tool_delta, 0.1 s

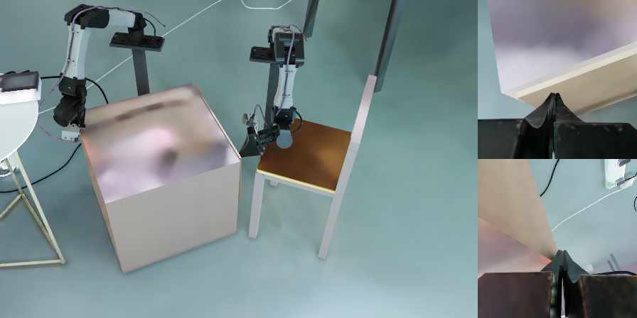R -589 1348 1443, -33 93 19, -94 -30 -14, 0. L 57 1364 1302, -93 34 -17, -11 18 98, 0. Camera 1802, 3 73 68, 100 -4 0

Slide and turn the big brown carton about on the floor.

R432442497515487510500 L518467537500509518500
